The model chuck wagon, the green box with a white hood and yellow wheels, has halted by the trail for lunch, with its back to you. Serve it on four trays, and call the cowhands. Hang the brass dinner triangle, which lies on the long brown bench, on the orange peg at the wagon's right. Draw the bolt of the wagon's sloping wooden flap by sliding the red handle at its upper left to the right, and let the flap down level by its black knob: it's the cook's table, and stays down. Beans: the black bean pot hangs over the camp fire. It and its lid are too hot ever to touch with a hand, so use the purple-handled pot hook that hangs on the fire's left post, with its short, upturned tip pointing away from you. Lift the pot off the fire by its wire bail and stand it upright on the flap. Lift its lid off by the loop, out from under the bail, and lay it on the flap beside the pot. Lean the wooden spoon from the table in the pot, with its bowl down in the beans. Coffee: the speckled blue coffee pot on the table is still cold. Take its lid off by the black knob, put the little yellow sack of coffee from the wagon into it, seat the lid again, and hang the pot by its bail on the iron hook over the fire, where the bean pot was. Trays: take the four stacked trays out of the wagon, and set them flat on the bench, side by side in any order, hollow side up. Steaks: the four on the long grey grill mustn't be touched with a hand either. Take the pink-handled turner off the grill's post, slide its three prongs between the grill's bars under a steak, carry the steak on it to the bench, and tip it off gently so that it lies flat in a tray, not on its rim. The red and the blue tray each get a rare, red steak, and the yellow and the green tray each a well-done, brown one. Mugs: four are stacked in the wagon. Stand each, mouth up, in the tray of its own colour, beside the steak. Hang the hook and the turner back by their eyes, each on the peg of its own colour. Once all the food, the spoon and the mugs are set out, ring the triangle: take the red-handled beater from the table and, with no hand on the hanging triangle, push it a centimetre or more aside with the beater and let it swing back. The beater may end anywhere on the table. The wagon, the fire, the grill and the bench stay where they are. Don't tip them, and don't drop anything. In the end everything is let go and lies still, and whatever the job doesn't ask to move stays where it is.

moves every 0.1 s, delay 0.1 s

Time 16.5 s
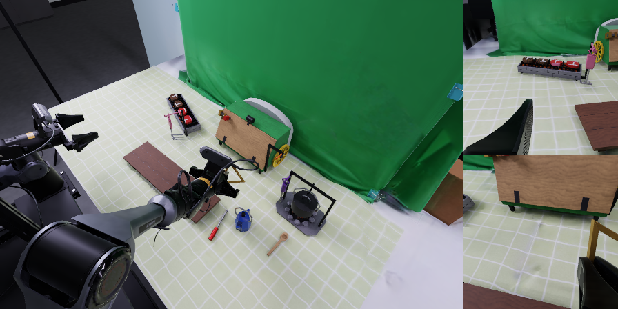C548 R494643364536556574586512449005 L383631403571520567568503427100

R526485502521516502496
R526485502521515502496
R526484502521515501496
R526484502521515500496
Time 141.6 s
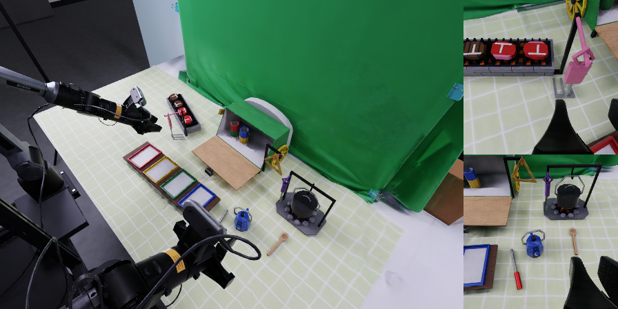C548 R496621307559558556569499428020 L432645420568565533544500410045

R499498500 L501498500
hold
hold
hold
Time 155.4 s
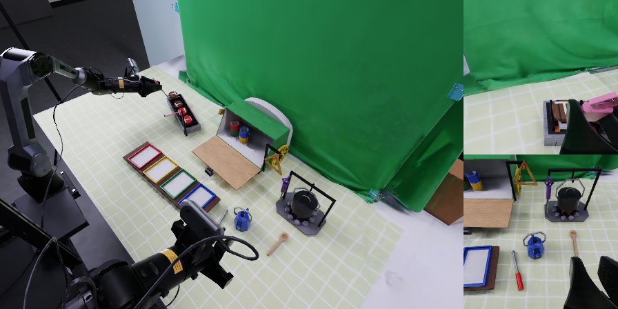C548 R495620307559556557570500428020 L423641477586528542544498410022

L478494488
L484496479500502501490
L487499469500503502490
L495501458500505502490
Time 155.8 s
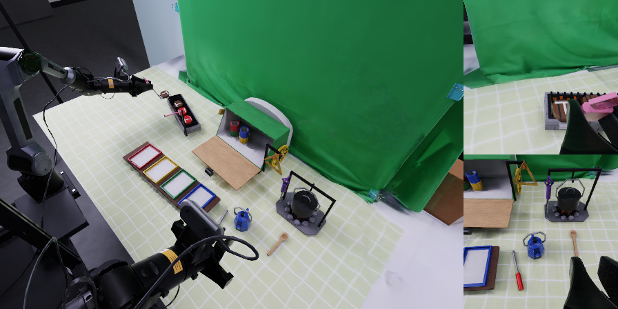C548 R495620307559556557570500428020 L415639472586528543545497411022

L501502455500505502490
L505502458500505502490
L507502458500505502490
L509502457500505501490
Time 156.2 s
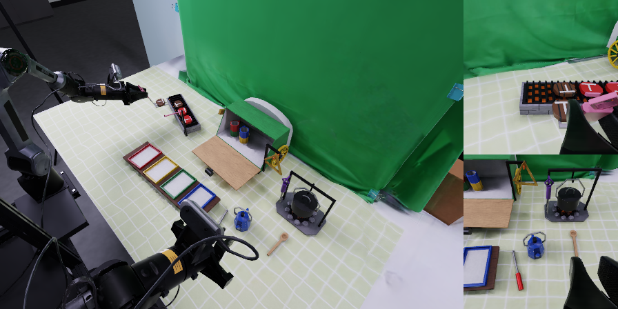C548 R495620307559556557570500428020 L414639458587530539541498409022

L509502458500505501490
L508502458500505501490
L508502457500504501490
L508502458500504500490
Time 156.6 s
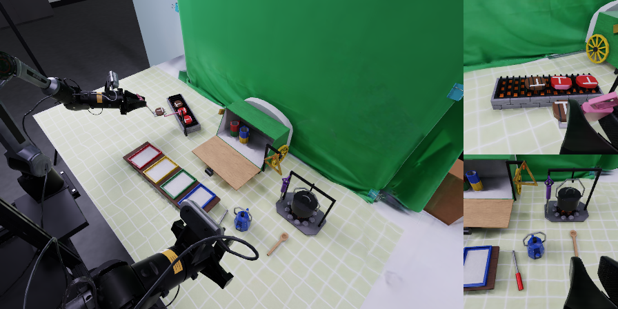C548 R495620307559556557570500428020 L416639444589531535537498407022

L508503458499504501490
L508503458499504501490
L507503459499504501490
L506505459499504502490
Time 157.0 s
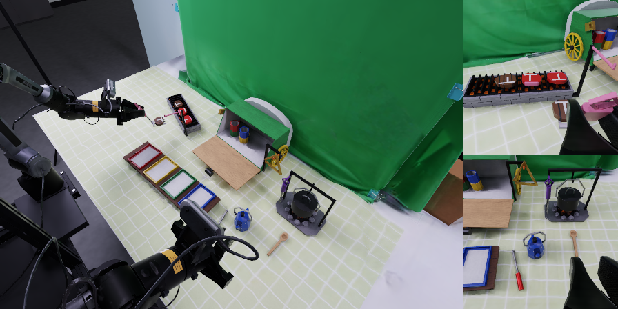C548 R495620307559556557570500428020 L418638430590530530533498406022

L506506458499504503490
L505506459499504503490
L505506459499504503490
L505506458499503503490
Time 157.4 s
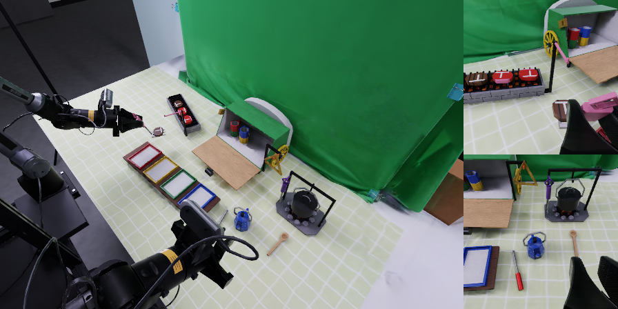C548 R495620307559556557570500428020 L420639415591531526528497404022

L505507460499503503490
L505507460499503503490
L505507460499503503490
L503506469500502503490
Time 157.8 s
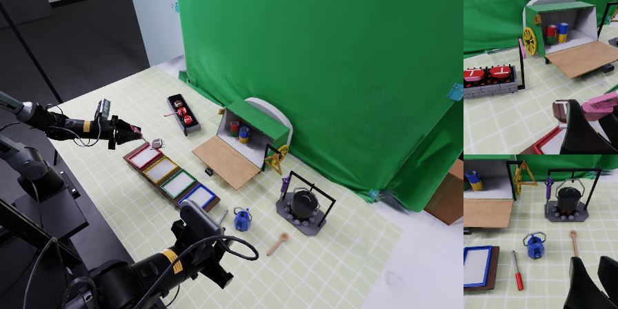C548 R495620307559556557570500428020 L422639401592532522524497403022

L503506471500502503490
L503506469499502503490
L506508472498502508490
L507510478497502513490
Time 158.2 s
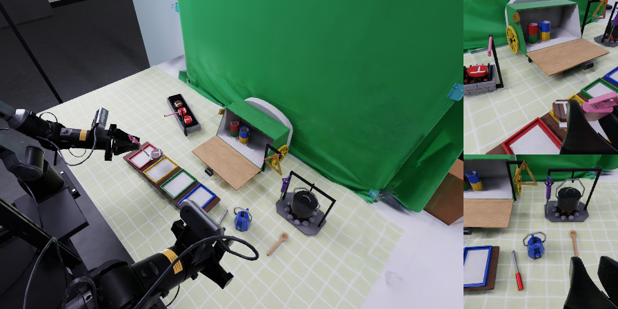C548 R495620307559556557570500428020 L423640390592533519521498402022

L510511488496501518490
L512508495496501520490
L512505499496501519490
L510503499496501518490
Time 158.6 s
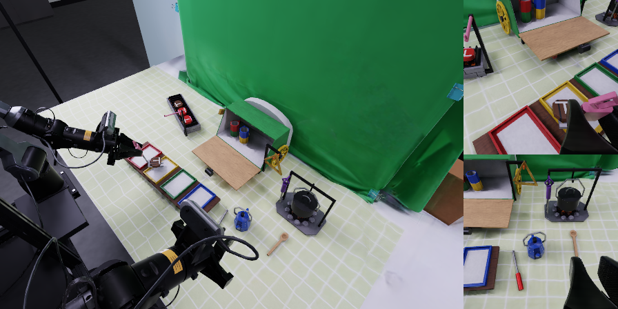C548 R495620307559556557570500428020 L426642387585550517521498402022

L509502499497501516490
L509502499497502515490
L509503499497502516490
L509503499497502516490
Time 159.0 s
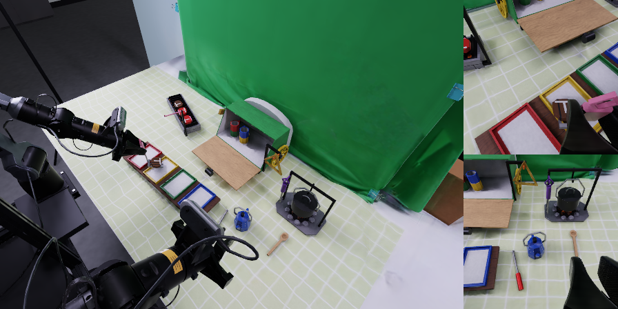C548 R495620307559556557570500428020 L429642388576563515522497402022

L506503499498501512490
L503504500499501508490
L501505499500500504490
L501504499500501503490
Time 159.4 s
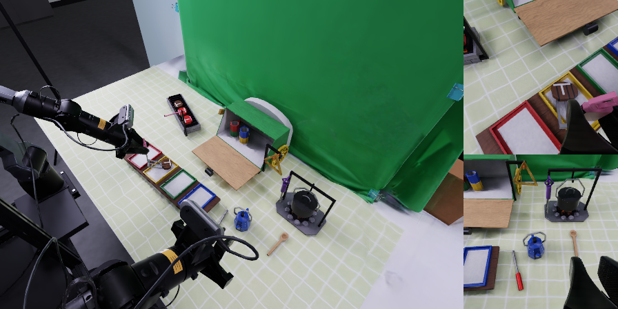C548 R495620307559556557570500428020 L430642388569571513521498402022

L498502498
L494500497
L490492496501501498490
L486484495502501493490
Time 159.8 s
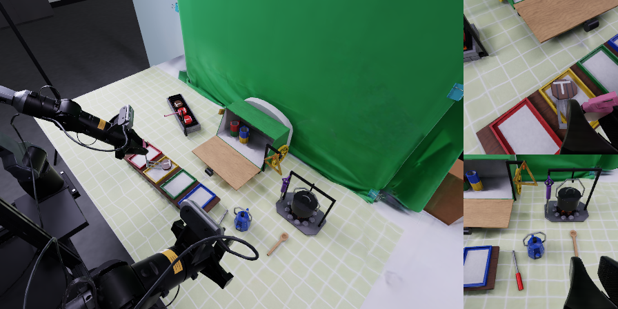C548 R495620307559556557570500428020 L429641387569572513521498402022

L489488495501501494490
L494495496501501497490
L499499498
hold
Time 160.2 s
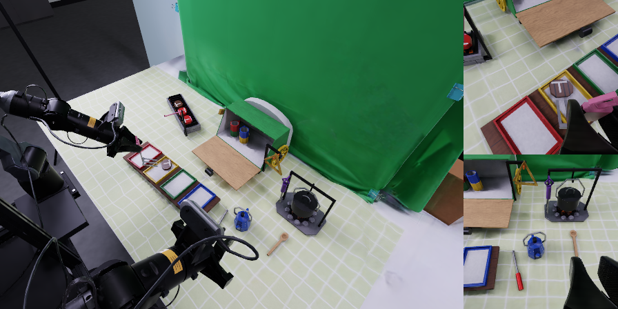C548 R495620307559556557570500428020 L426638387572568514521498402022

hold
hold
L498500514504497498490
L495500529507493495490
L494500540508491494490
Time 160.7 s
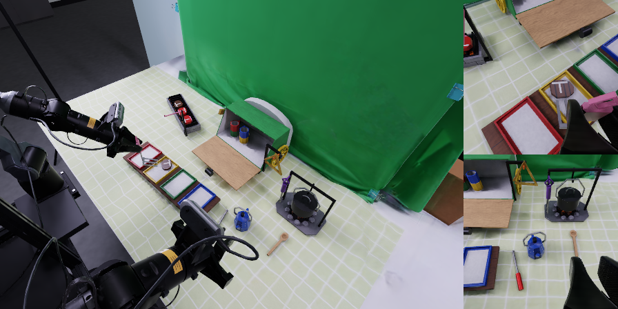C548 R495620307559556557570500428020 L426638388573566516521500402022

L493500544508490494490
L494500545508490494490
L493502545507491495490
L493504545506492496490
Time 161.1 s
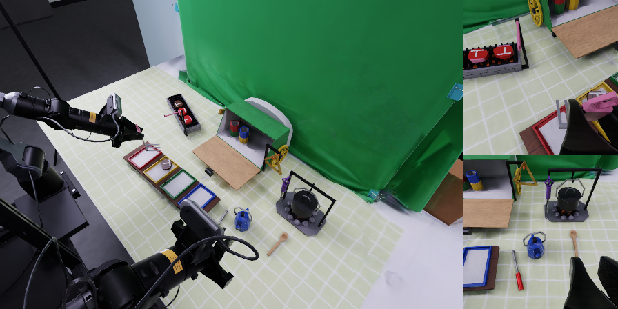C548 R495620307559556557570500428020 L424637402575558530533507406022

L493505545504492496490
L493505544503493496490
L493505543502494495490
L493504544501494495490
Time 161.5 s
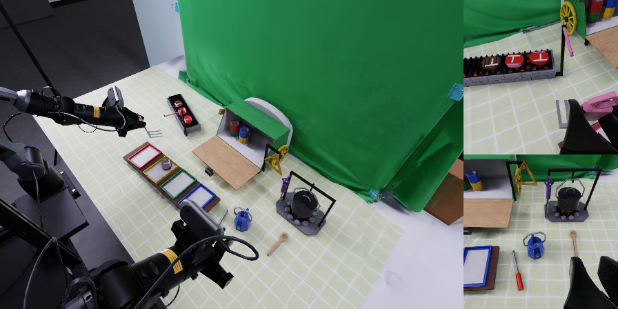C548 R495620307559556557570500428020 L421638418575552541542511410022

L495503544500495495490
L496501546500496494490
L496500547500498493490
L495499546499499492490
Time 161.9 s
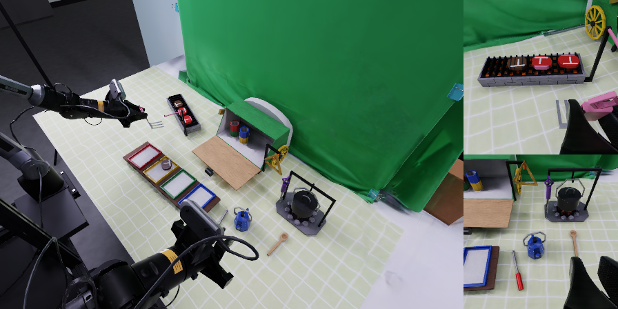C548 R495620307559556557570500428020 L419640432575548545547508412022

L495499546499500492490
L495500545498501492490
L495500542499502493490
L496500531499502494490
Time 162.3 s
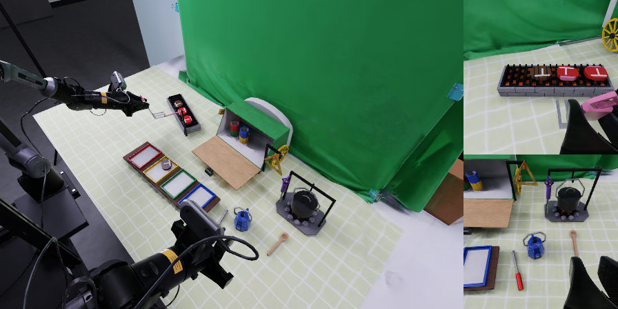C548 R495620307559556557570500428020 L417640446579542544548503412022

L499502526499502495490
L501504523499502496490
L502504522499502497490
L501504519499502497490
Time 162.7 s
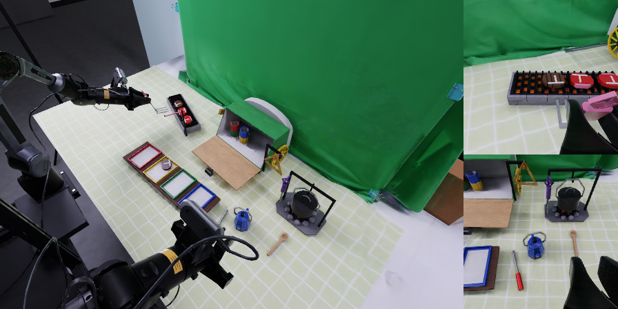C548 R495620307559556557570500428020 L417641454583538542545500411022

L500503514
L502504510
L504504509
L505505509
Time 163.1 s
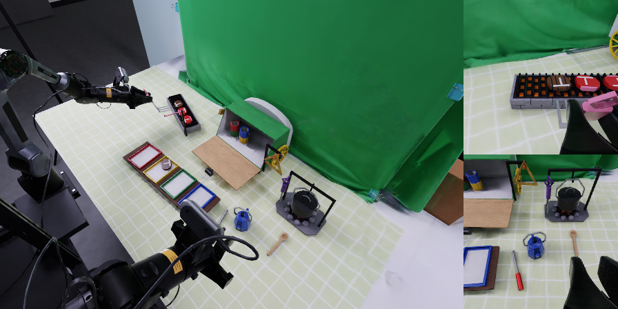C548 R495620307559556557570500428020 L418642457584537540543498410022

L506505509
L507505509
L505504508
L503503507
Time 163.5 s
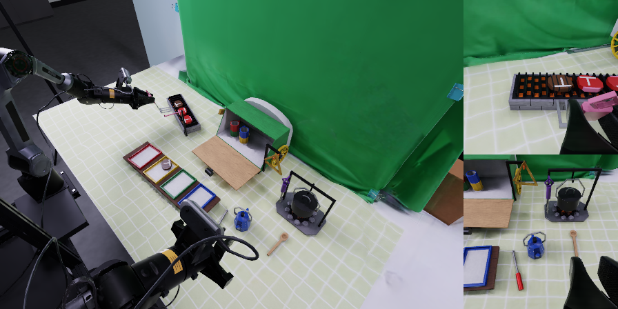C548 R495620307559556557570500428020 L420644458584537539543497410022

L501501506
L501500506
L500500506
L500500506
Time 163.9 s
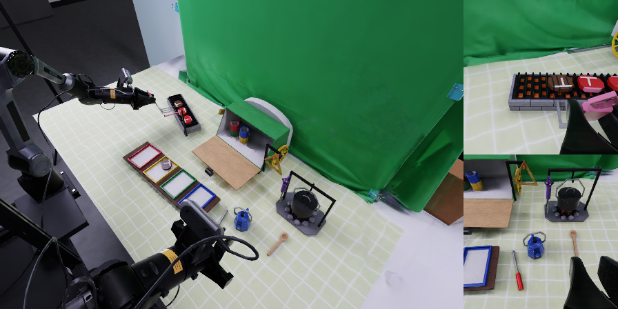C548 R495620307559556557570500428020 L420644459584537539543497410022

L500501505
L500501503
hold
hold
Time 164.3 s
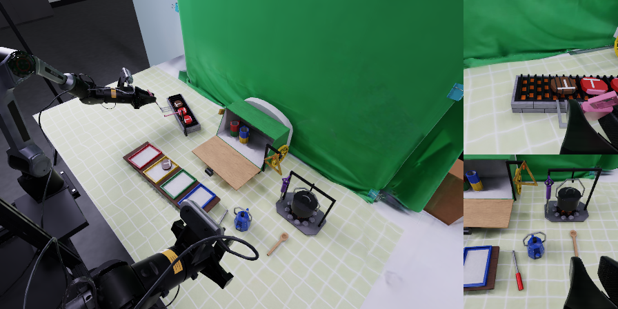C548 R495620307559556557570500428020 L420644460584537540544497410022

hold
L500502501
L500503500
L501504501501500501490
L501504500
L503502501
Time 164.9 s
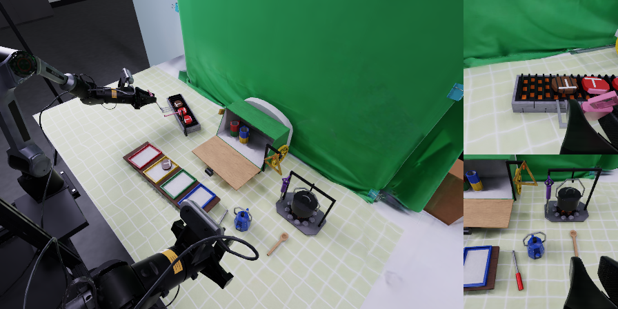C548 R495620307559556557570500428020 L421645460584537540544498410022

L504501502
L505500503
L505500503
L506500503
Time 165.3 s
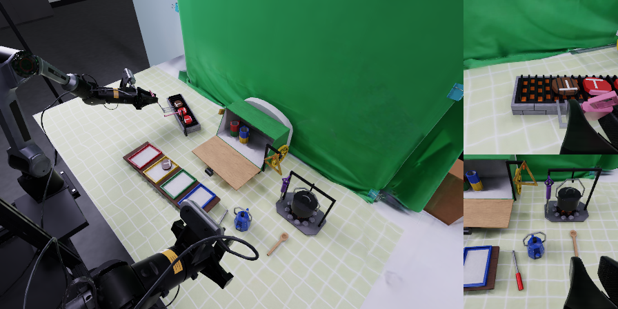C548 R495620307559556557570500428020 L422646461584537541544499410022

L507500504
L505501503
L505500503
L506500503500499499490
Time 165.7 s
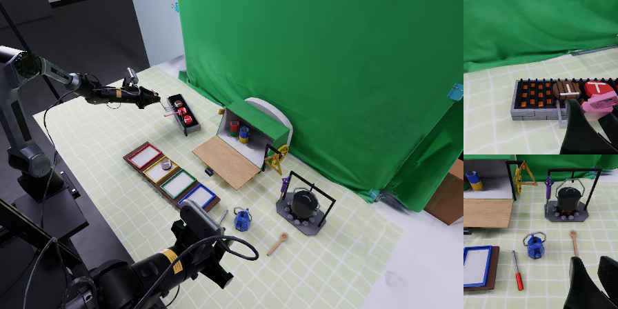C548 R495620307559556557570500428020 L424646462584537541544500410022

L506500503
L506500503
L506500504
L505500503
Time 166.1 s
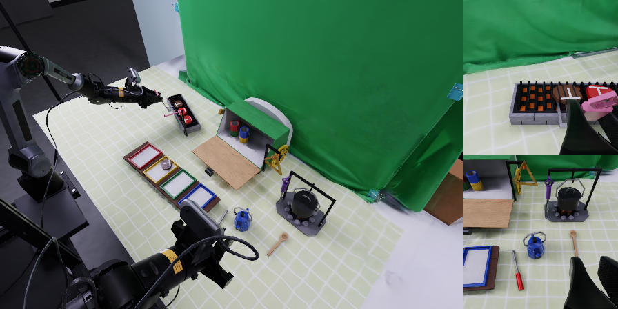C548 R495620307559556557570500428020 L426646463584536541544499410022

L506500503
L507500503
L506500503
L506500504
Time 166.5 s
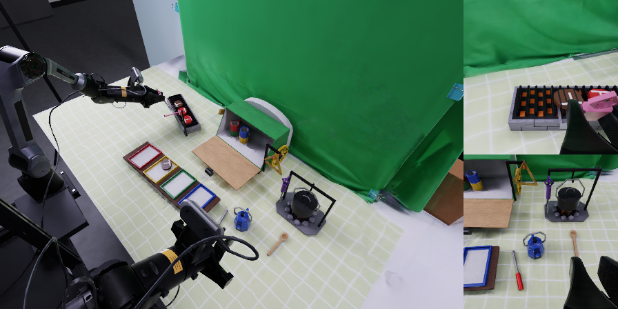C548 R495620307559556557570500428020 L428646464584536541544500410022

L506500504500500499490
L505500503
L502499502500499498490
L499498501500499497490
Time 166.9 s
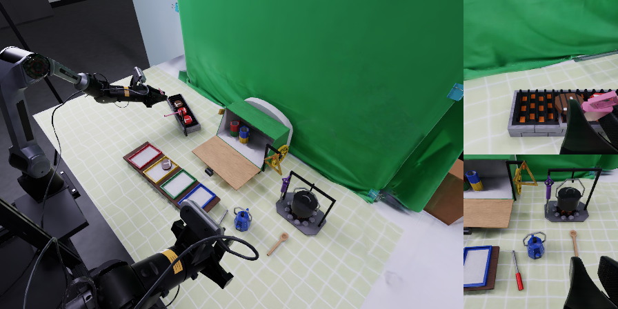C548 R495620307559556557570500428020 L430646465584536541544500410022

L498494500501500496490
L498492498502501496490
L497491497502500496490
L496491497501500496490
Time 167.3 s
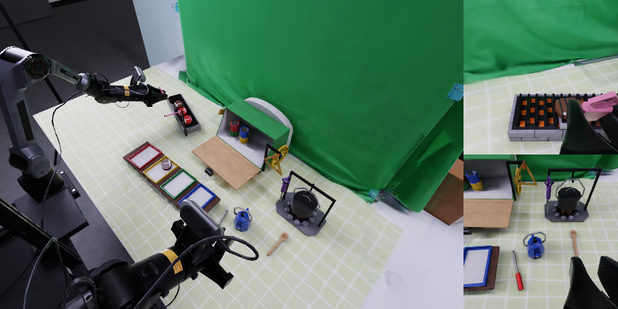C548 R495620307559556557570500428020 L431645465585533542544500410022

L495490497501500496490
L495489497501500496490
L496490497501500497490
L497492497
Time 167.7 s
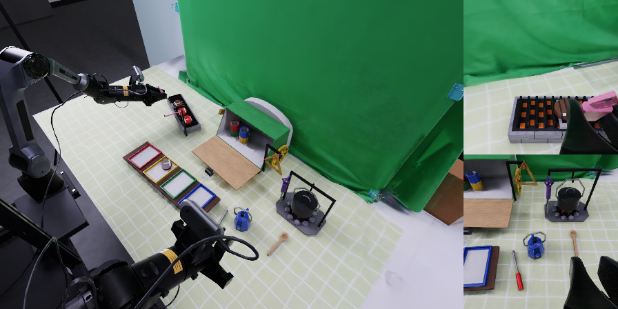C548 R495620307559556557570500428020 L430644465585531542545499410022

L497493497
L497494498
L497494498
L498495498
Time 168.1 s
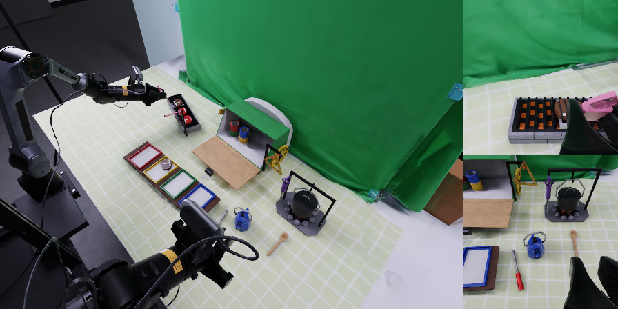C548 R495620307559556557570500428020 L430643465586530542545499410022

L499497499
hold
hold
hold
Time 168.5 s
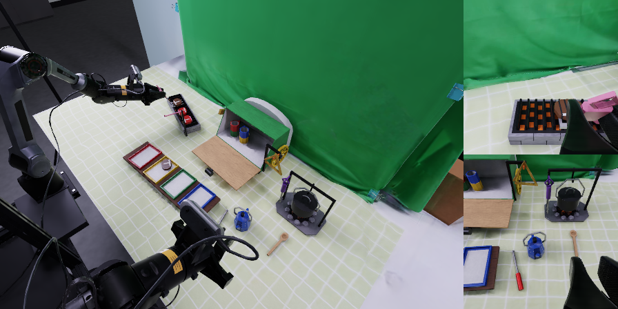C548 R495620307559556557570500428020 L429642464586529542544499410022

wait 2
L487496492
L474493485
L477494487
L485496478501503500490
L491498467500504501490
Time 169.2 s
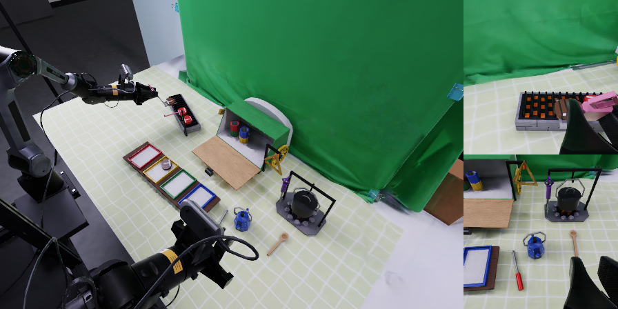C548 R495620307559556557570500428020 L422639461585528544546499411023

L496499472500504501490
L503500470500505501490
L509502465500507502490
L512503458500508502490
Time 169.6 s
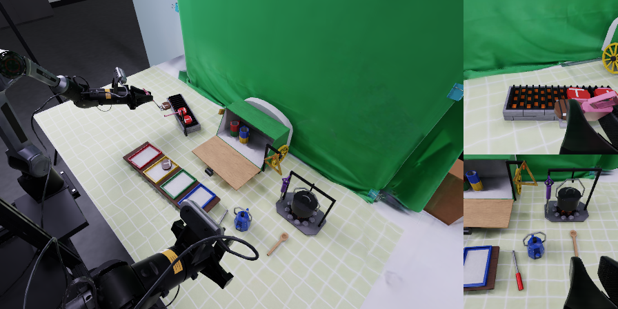C548 R495620307559556557570500428020 L420638452587529541543498410023

L514502456501508501490
L514502456501507501490
L513501457500507501490
L512501457500507501490
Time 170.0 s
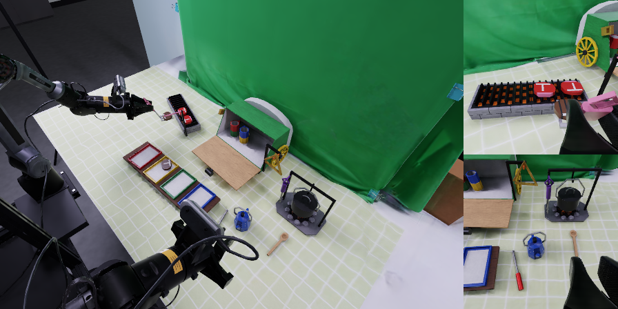C548 R495620307559556557570500428020 L424639438589530533535499406023

L512503457500507502490
L511504458500506502490
L511505458500506502490
L511505458500506503490
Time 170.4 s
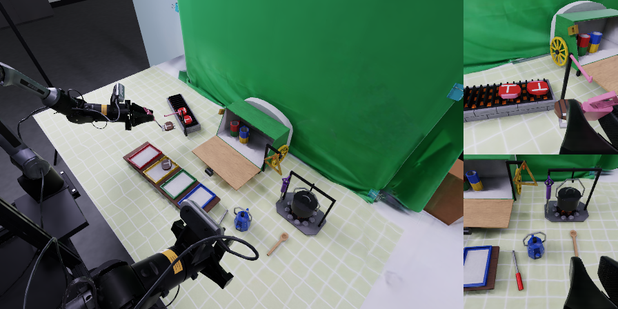C548 R495620307559556557570500428020 L428638423592530526528499404023

L511505459500506503490
L510506459500506503490
L510506459500506503490
L510506459500506503490
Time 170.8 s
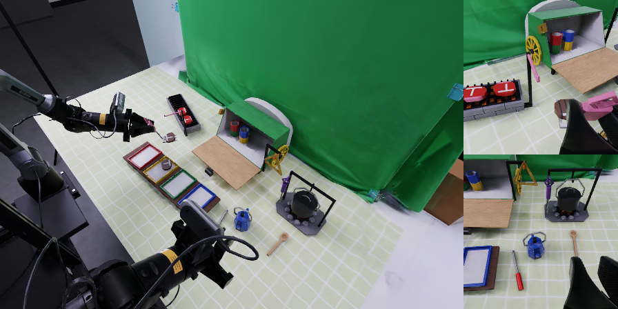C548 R495620307559556557570500428020 L432638409593530519520499402023

L510506459499506503490
L510506458499505503490
L509506459500505503490
L509506459500506504490
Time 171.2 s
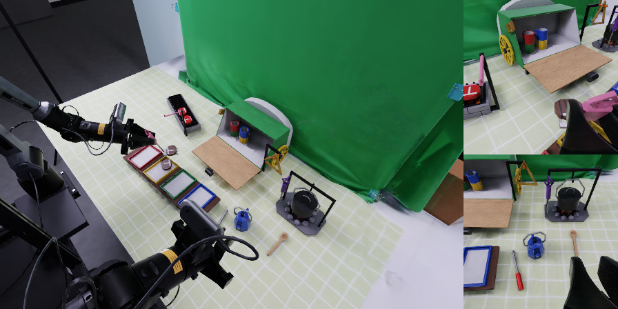C548 R495620307559556557570500428020 L435639394594531512513498401023

L510506458500506504490
L510506458500506503490
L512507463500505507490
L513508468500505511490
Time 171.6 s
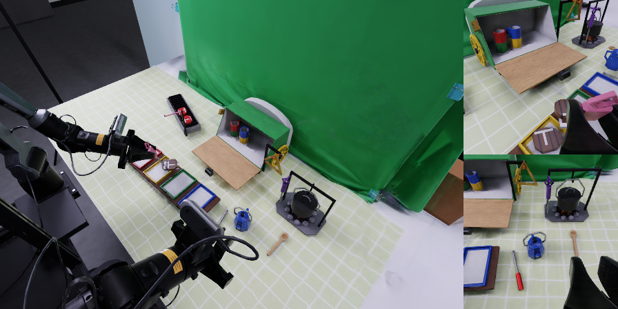C548 R495620307559556557570500428020 L438640381594533506507498400023

L515510480499503517490
L515508490499502521490
L513506496500501520490
L510504497500501519490
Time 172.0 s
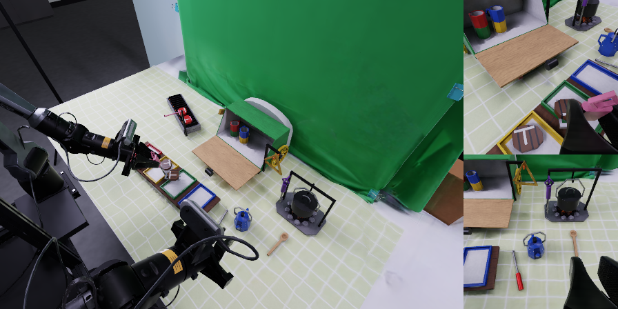C548 R495620307559556557570500428020 L442642375587549503505498400022

L509502497500502517490
L509501497500502516490
L509501497500502516490
L508503498500502517490
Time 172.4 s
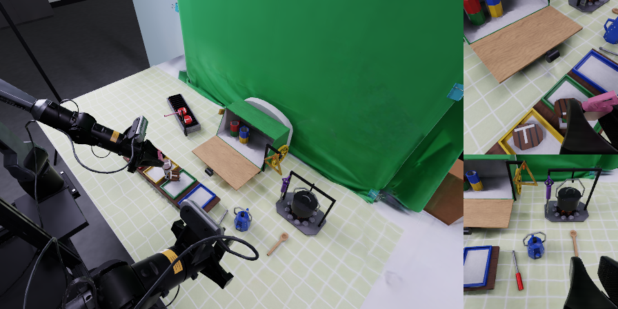C548 R495620307559556557570500428020 L445641375577563503505499400022

L505505498500501513490
L502505498500501508490
L501505499500501504490
L501505498501501503490
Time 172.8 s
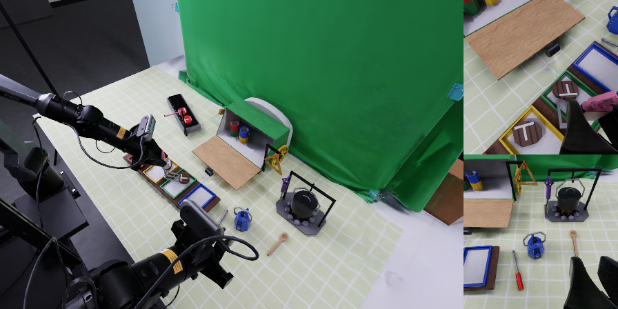C548 R495620307559556557570500428020 L447641375570571502504499400023

L498502499
L494500498
L489492498501501498490
L485484497501501493490
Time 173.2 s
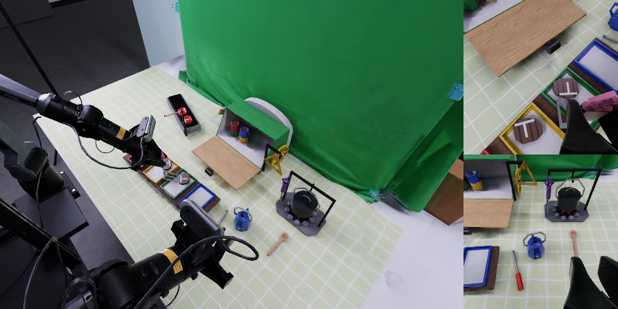C548 R495620307559556557570500428020 L446641375570572502505499400023

L488488497501501494490
L494494498500501496490
L499498498
L500499498
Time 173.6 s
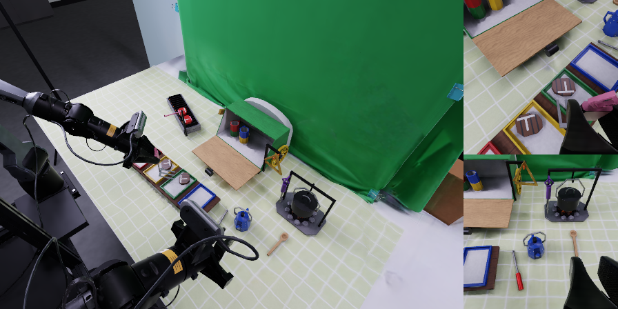C548 R495620307559556557570500428020 L443638375573568503505499400023

hold
hold
hold
hold
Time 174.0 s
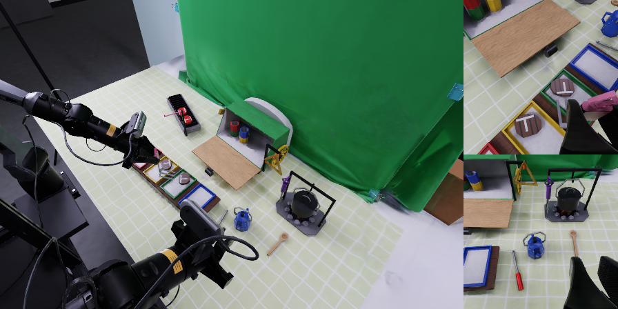C548 R495620307559556557570500428020 L443638375574568502504499400023

hold
L495501514502497497490
L491502529505494495490
L488502540506492493490
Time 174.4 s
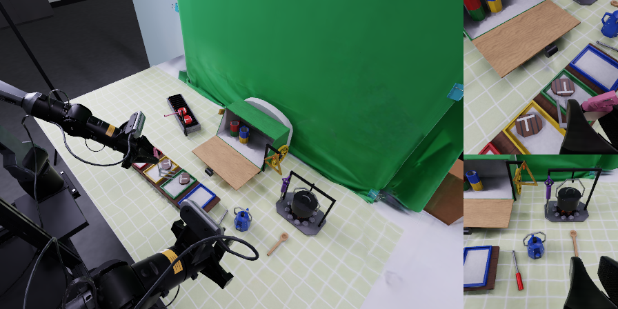C548 R495620307559556557570500428020 L442638376575566504505499400023

L492500529505494495490
L492499529505495495490
L491499534505494495490
L489501542505492494490
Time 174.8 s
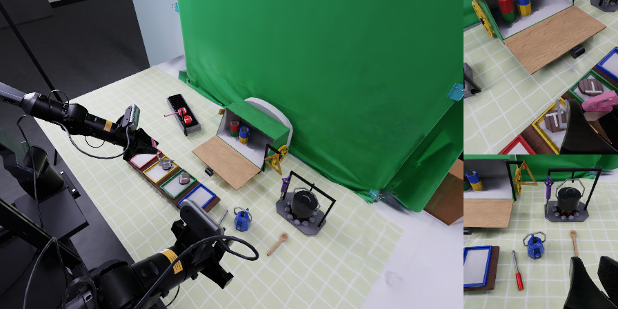C548 R495620307559556557570500428020 L438638387578561513513504401023

L492500529503494495490
L492500528502494495490
L491501532503494495490
L488501540503492494490
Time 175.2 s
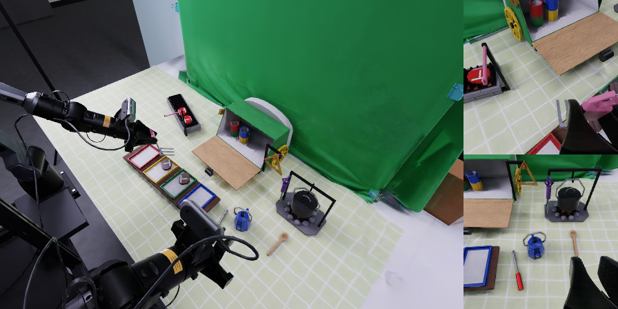C548 R495620307559556557570500428020 L435638398580556522522508403022

L492502528501495496490
L492505528500495497490
L491506532500494497490
L488507539500492496490
